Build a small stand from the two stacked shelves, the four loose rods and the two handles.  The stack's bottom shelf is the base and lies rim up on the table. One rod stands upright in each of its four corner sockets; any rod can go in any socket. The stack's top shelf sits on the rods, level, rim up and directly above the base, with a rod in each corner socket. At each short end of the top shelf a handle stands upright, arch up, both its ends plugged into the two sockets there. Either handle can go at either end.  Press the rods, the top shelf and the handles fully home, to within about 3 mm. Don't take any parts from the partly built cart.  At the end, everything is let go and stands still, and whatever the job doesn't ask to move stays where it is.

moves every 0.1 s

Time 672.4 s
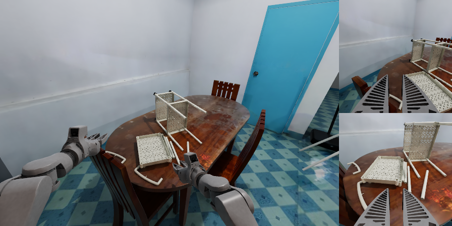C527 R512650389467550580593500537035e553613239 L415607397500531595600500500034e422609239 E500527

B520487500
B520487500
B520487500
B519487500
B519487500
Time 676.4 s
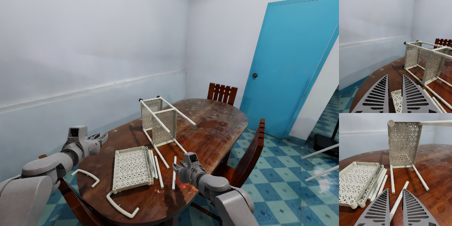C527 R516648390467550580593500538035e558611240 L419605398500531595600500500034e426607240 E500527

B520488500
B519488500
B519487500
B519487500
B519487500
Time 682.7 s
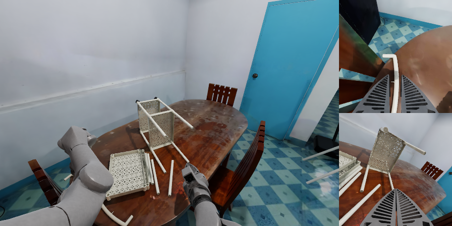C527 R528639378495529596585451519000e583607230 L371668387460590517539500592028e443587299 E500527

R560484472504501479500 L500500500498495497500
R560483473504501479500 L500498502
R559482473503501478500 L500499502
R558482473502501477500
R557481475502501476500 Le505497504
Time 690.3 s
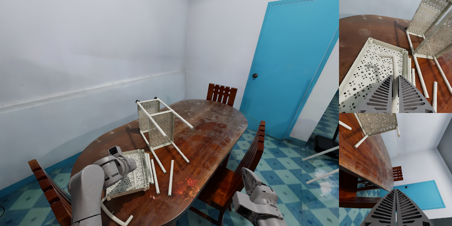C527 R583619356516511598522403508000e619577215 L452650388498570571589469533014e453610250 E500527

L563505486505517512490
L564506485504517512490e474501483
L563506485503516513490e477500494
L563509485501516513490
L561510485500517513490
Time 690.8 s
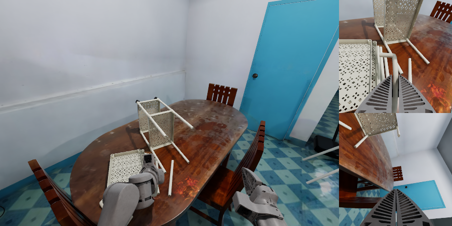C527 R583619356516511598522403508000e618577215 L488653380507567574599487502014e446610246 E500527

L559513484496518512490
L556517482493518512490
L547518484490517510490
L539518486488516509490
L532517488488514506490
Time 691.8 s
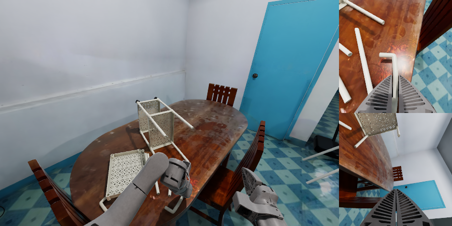C527 R583619356516511598522403508000e618577215 L522673364520590538589500455014e443599283 E500527

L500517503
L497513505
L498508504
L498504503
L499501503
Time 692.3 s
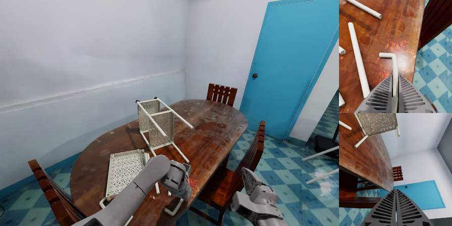C527 R583619356516511598522403508000e618577215 L522678364520591537589500454014e441597286 E500527

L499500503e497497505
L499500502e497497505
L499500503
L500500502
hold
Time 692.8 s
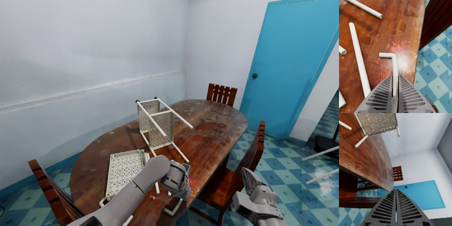C527 R583619356516511598522403508000e618577215 L521679365519591537589501454014e441597287 E500527

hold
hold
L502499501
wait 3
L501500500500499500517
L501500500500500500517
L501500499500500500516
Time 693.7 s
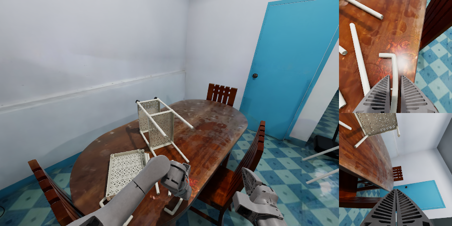C527 R583619356516511598522403508000e618577215 L521678365519591538589501454028e441596287 E500527

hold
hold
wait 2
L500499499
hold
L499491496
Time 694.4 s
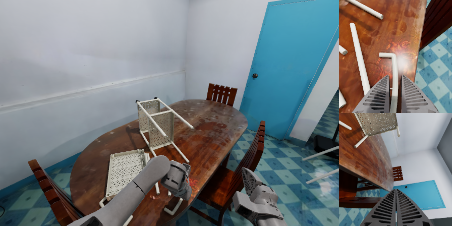C527 R583619356516511598522403508000e618577215 L521678365518591538589501455029e440597286 E500527

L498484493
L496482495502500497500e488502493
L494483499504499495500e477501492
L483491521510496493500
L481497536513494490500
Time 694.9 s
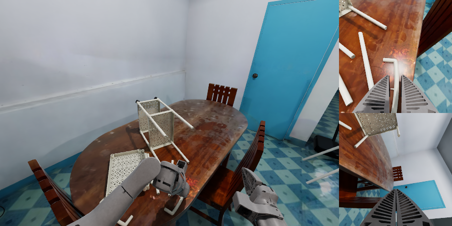C527 R583619356516511598522403508000e618577215 L520670366525586544590496456029e433598283 E500527

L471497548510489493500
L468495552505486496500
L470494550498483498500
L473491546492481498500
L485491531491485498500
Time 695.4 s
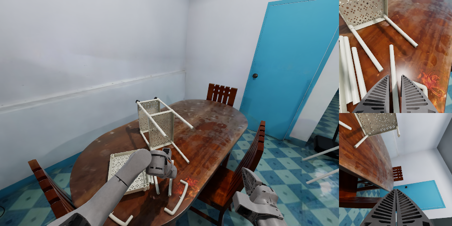C527 R583619356516511598522403508000e618577215 L504669390518583553598491482029e431595286 E500527

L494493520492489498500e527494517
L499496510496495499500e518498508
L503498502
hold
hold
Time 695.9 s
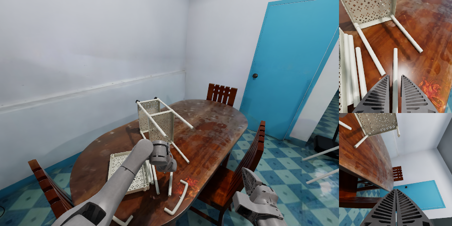C527 R583619356516511598522403508000e618577215 L503667394515586549599488492029e438594290 E500527

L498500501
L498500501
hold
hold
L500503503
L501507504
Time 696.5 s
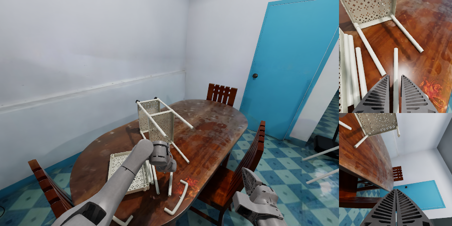C527 R583619356516511598522403508000e618577215 L503668395515586549599488491029e438593291 E500527

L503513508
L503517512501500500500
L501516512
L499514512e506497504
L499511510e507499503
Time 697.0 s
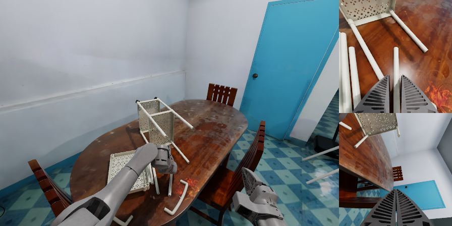C527 R583619356516511598522403508000e618577215 L504676399515586549599489491029e440591294 E500527

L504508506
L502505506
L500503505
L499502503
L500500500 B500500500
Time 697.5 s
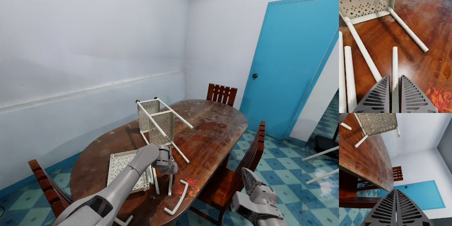C526 R583619356516511598522403508000e618577215 L505677400515586549599488490029e441591295 E500527

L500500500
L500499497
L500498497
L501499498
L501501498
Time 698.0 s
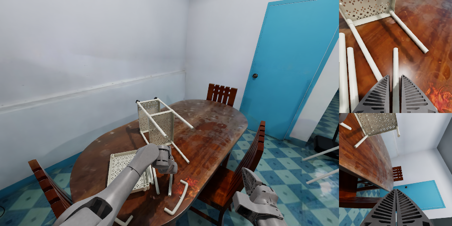C526 R583619356516511598522403508000e618577215 L505676400514586550599489491029e441591294 E500527

L501501498
L501501498
L502501498
L502501499
L502502499
L502502499
L502502499
L502501500
L501502500
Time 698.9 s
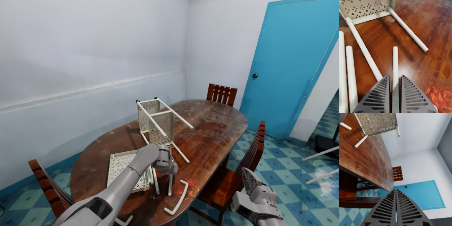C526 R583619356516511598522403508000e618577215 L505677399514586549599489491029e441591294 E500527

L501502500
hold
L500502501
L500502501
L499502501
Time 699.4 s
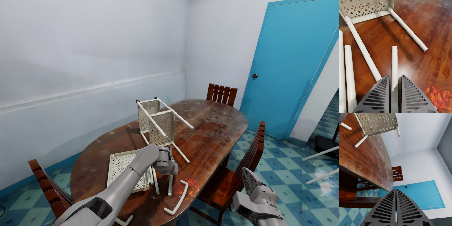C526 R583619356516511598522403508000e618577215 L506678399515586549599488491029e441591294 E500527

L500500500
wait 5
L499499500
L499499500500500500471
L499500500500500500471
L499501500500500500487
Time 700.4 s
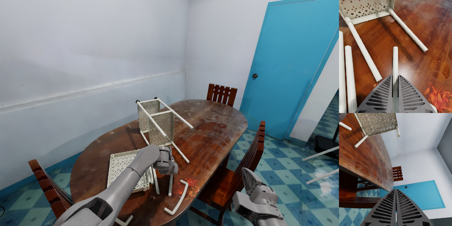C526 R583619356516511598522403508000e618578215 L506677400515586550599488491013e441592294 E500527

L499501500500500500488
L499501500500500500488
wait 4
R493501502501500506535 L499494500
R485502505502499511535 L499488500
R468504512506498523525 L497474495502502500490
R454505518508498532500 L495463490505504501490
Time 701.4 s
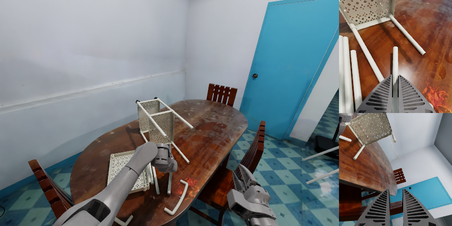C526 R574621358511510599543410504034e613583214 L504670399514584552599489489013e438592292 E500527

R445509523508497536500e455540495 L481457487510508503490
R443510526509496535500e451541501 L472455485513511505490
R442515526507495533500 L458458491513516510490
R443516528505495531500 L453461498512520513490
R443515529503494528500 L446465509511522516490
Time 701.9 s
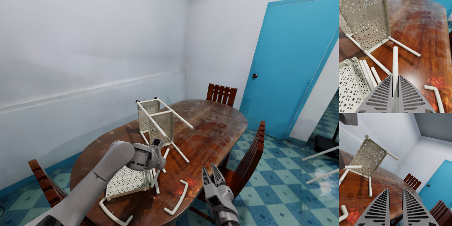C526 R545630369499504600585447503035e592600216 L489649395520574564593506463013e417589284 E500527

R443515528501494526500 L441466518511522519490
R444515528499493523500e460520523 L439468524510522521490
R443515527497493522500 L442467529510522521490e450419513
R443515525495494520500 L443467533510523521490e463422510
R442513525494494518500 L443463537511524522490
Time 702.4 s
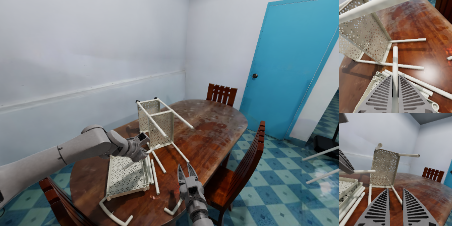C526 R517641381486508599597482515035e574609228 L466640403523573564560541431013e393558289 E500527

R442512526491494514500 L447464535510525523490
R442512525490494512500 L449466534509525524490
R442513524488495508500 L452467534509526525490
R441514523487496505500 L455470531508527525490
R439514522486497501500 L457473528507527526490
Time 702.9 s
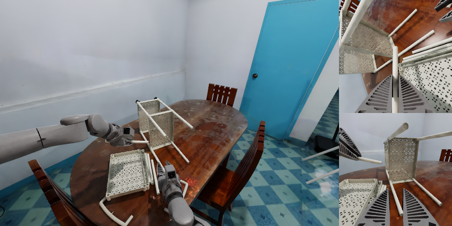C526 R489650392476526594597501525035e556610242 L443630416520575563499564424013e388539290 E500527

R439515521485497499500e449491536 L458476527507527527490
R441515519485498496500e447485539 L461479525507527528490
R441516516486498495500 L462482523506526528490
R454510512490498495500 L465485521506526529490
R468504510493499497500 L465487520506525530490
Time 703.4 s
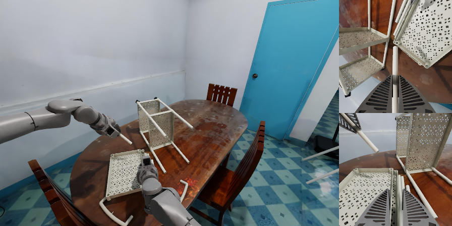C526 R464659398476548584596500528035e536604258 L421624426510577563434553446013e390532293 E500527

R484501505497500498500 L466492520506523530490
R494499503 L466495521506522531490e507498510
Re507501506 L469501520507519531490e507503509
Re509502507 L472511517506517531490
R504498504 L481510513505512523490
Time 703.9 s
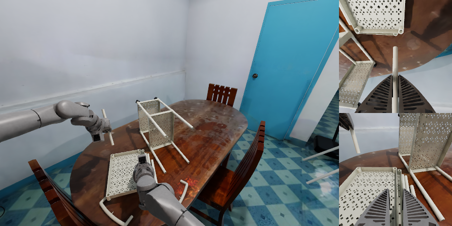C526 R460659399476550583596500528035e534602262 L403625434492571570404512476013e393531297 E500527

R502498503 L490502512505507515490
R500499502 L496500508503503507490
R500499501 L503500504
L503498503
R500498501 L501498502
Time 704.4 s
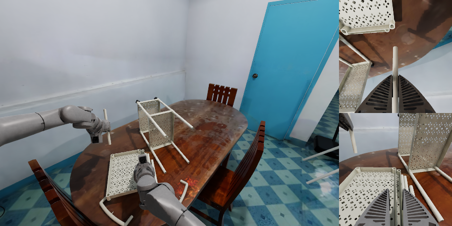C526 R461659399476550583596499528035e534602263 L400626436487567573402500483013e394533299 E500527

R500498501 L501498502
L501498502
L502498502
L502498502
L501498502
L501498502
L501498502
L501498502
L501498502
L501498502
L501498502
L500499501
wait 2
R499503504
R498505508499499501500
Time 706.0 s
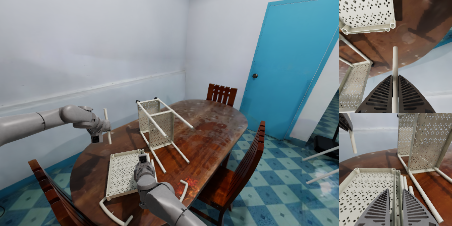C526 R461659400477549584596499527035e534602263 L401626437487567573401500483013e394532299 E500527

R496510511
R497513514
R497516509
R498516504
R499514501e502498508
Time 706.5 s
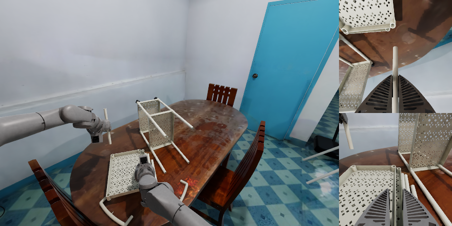C526 R460666404475550583596501528035e531599268 L401626437487567573401500483013e394532299 E500527

R499512500e503499508
R504508504
R503506502
R500503500500500500466
R498502499500499500466
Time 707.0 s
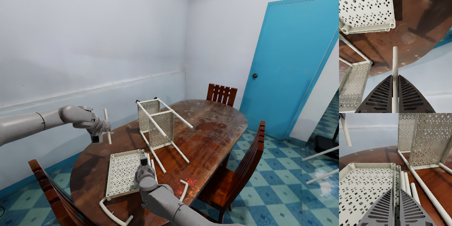C526 R460669405475550583596500528009e532598270 L401626437487567573402500483013e394532299 E500527

R498502499500499500485
R499502499
R499502499
R499502499
R500502499
R500502499
R500498499
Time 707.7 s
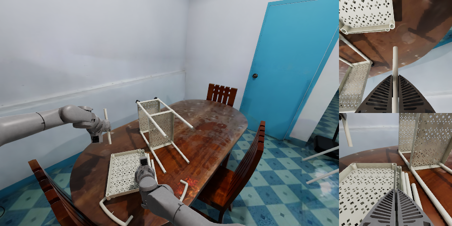C526 R460668405475549583596501529003e532599270 L401626437487567573402500483013e394532299 E500527

R499495499
R500491498
R501490498
R501491498
R501493498e508503504
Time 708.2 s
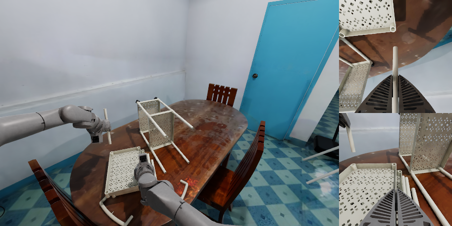C526 R459663404474549583596501529003e534600270 L401626437487567573402500483013e394532299 E500527

R501497498e507502504
R503498502
R502501501
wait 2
R508498498499501502498
R516494495498501504498
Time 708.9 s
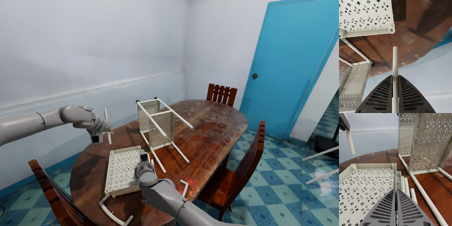C526 R461660404474549583596503528003e538601269 L401626437487567573402500483013e394532299 E500527

R532489489498501509498
R545486484497502512499
R554485479498502511499 L501502500
R555484476499501510499 L503504499
R557484474501500507498 L508512496
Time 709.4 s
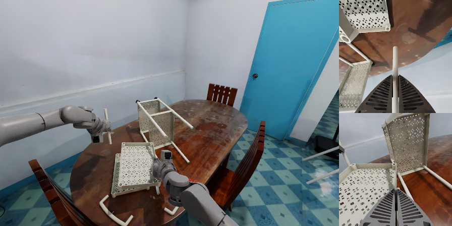C526 R484649398468545583594522525003e559609256 L401626437487566574402501483013e394533299 E500527

R558484473503500504499 L511520493
R558486472506499500499e545501456 L514526490
R559486473508498497499e546496456 L516529490
R557488472509497492499 L514528491
R556488473511497488499 L511526493
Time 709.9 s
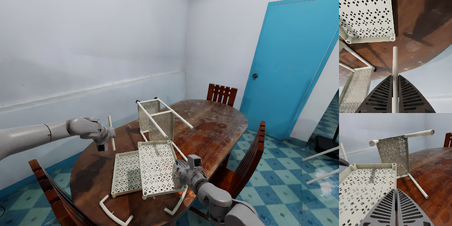C526 R511640388467536587594517529003e580609239 L407636433487566574402501483013e395538299 E500527

R557488472514496483499 L506522496
R558489471515495479499 L503520498
R560488468517496473499 L500515499
R561486465519497469499 L501511499
R559485463518499465499e538459467 L500506499
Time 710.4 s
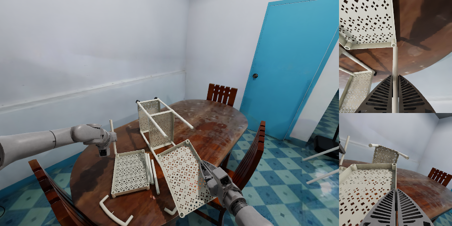C526 R545629374475517595587462530003e607592221 L408644432487566574402500483013e396541300 E500527

R556485463517502463499e531460470 L500504499
R551489465512506464499 L500503500
R549491469509509464499 L500502500
R544490474505511467499 L500502499
R542492478501513469499 L500502499
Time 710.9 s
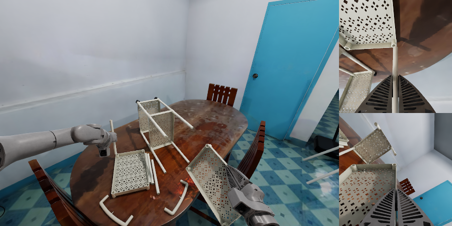C526 R570621360496508600550414509003e616578212 L408644432487566574402500483013e397542300 E500527

R539493484498513473499 L500502499
R536495488496513477499 L500502499
R525496493496509484499 L500502499
R518494498498506490499
R508496500499503495499
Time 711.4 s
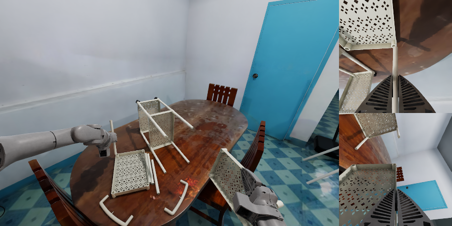C526 R582619356515512598523403508003e616578212 L408645432487567573402500483013e397542300 E500527

R503498500
R501497501
hold
hold
hold
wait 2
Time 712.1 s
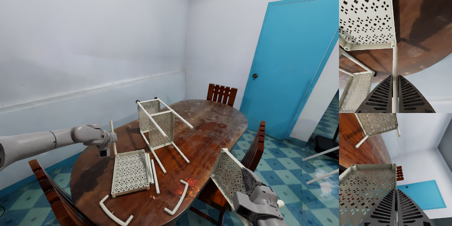C526 R583619356516512598522403508003e616579212 L408645432487567573402500483013e397542300 E500527

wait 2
L501502501
L502504502
L503506503
L504507503
L503507503
L502507502
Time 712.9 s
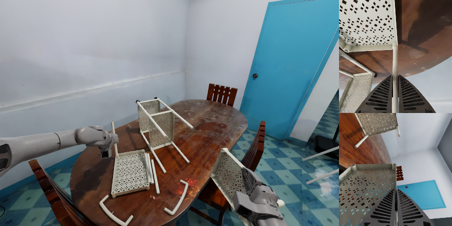C526 R583619356516512598522403508003e616579212 L409648433487567573402500483013e399543302 E500527

L500505503
L500503503
L500501504
L500501504
L500502502
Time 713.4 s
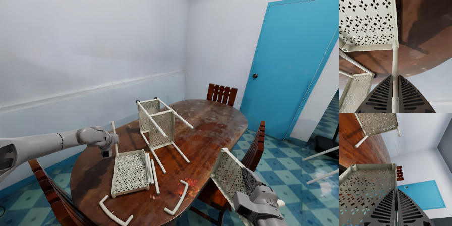C526 R583619356516512598522403508003e616579212 L409649435487566574402500482013e400544303 E500527

L500503500501500500490
L501502496505500501490
L502502492508500501490
L501504488509500501490
L500504488509500502490
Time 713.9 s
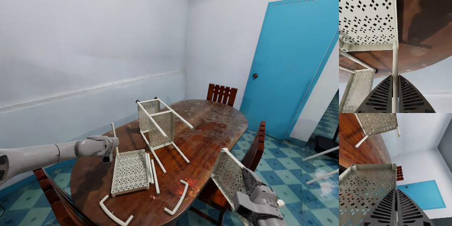C526 R583619356516512598522403508003e616579212 L410649433486557581401500483013e397548299 E500527

L500504489508500502490
L500503490507499501490
L499503494504499500490
L499503497
hold
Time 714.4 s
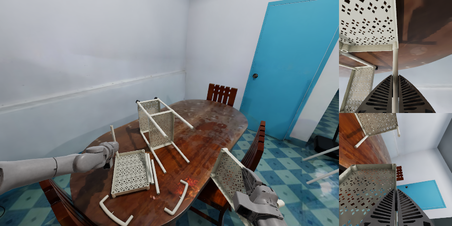C526 R583619356516512598522403508003e616579212 L411650430485550585402500482013e396552297 E500527

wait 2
L499501500
L499502500
L499505499
L501507499
L502508498
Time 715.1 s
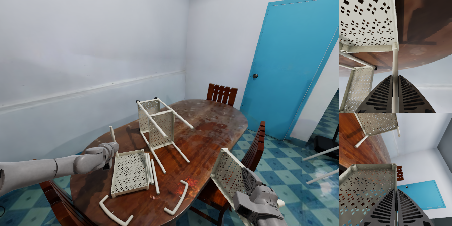C526 R583619356516512598522403508003e616579212 L410651430485550585402500482013e397553297 E500527

L502510497
L502511496
L502511496
L502507497
L502507497
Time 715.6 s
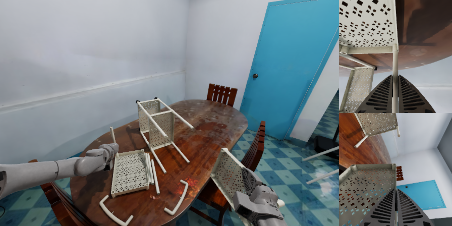C526 R583619356516512598522403508003e616579212 L410652430485549586402500482013e397554297 E500527

L502506497
L502506497
L502507497
L502507497
L502506497
L502506497
L502505498
L502503498
L501502499498501500528
L501501500498501500528
L501500497499500500523
L502499494
L505497483499500501500
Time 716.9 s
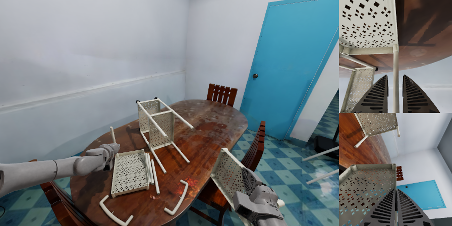C526 R583619356516512598522403508003e616579212 L411652428485550585401500483038e396553296 E500527

L507495474
L515497471497505509490
L522499472494510518490
L533500478491514525495
L538498484491517528500
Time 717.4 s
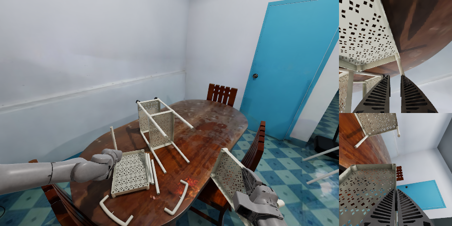C526 R583619356516512598522403508003e616579212 L420652415483554583404471499028e394549295 E500527

L542498488490520529500
L542497489490520529500
L541496491490521529500
L542497492490523529500
L540497494489524530500
